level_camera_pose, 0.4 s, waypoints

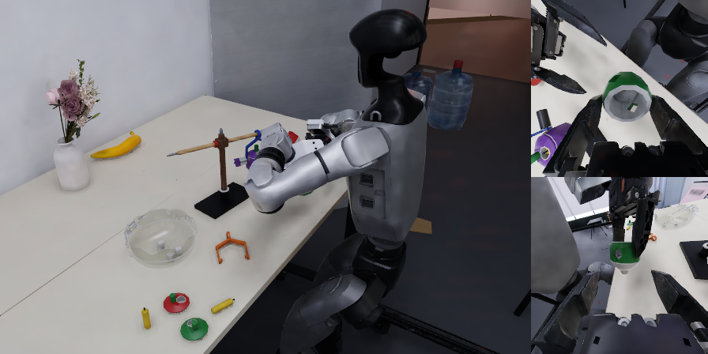R 125 613 1043, -36 28 -89, -88 20 43, 74. L 95 616 982, 40 86 33, 18 28 -94, 60. Camera 718, 0 52 85, 100 0 0
R531653511464528411412520543074 L524654495540586533518528406060

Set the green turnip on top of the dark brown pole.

R525658497464527411412522542074 L524654495540586533518528406045
